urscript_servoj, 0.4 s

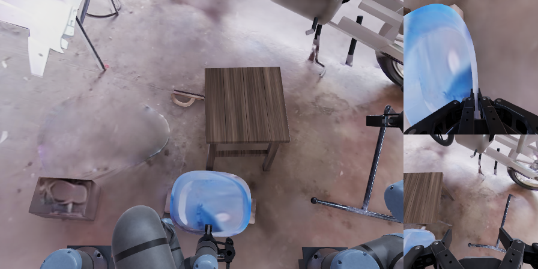R joints -72 -54 -111 -77 82 15, 379 -484 636, 48 1 -88, 1 -100 0, 88. L joints -159 -131 -135 8 113 28, 136 -6 87, 44 -3 -90, -90 7 -44, 8. Camera 0 3 1381, 41 1 -91, 1 -100 -1
servoj([-1.2592, -0.9498, -1.9357, -1.3500, 1.4304, 0.2566]) # right
rq_move(0) # right
servoj([-2.7776, -2.2935, -2.3624, 0.1476, 1.9765, 0.4801]) # left
rq_move(232) # left

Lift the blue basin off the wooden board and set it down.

servoj([-2.7755, -2.2316, -2.3704, 0.0939, 1.9761, 0.4825]) # left
rq_move(254) # left
